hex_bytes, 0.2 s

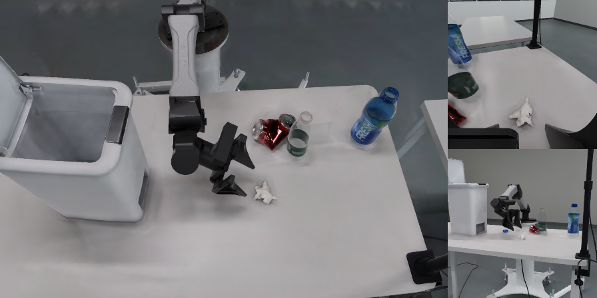R 62 809 342, 90 35 -27, -29 1 -96, 74. Camera 870, 1 88 47, 100 -1 0

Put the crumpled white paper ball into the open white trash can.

8027F38EA800800800000
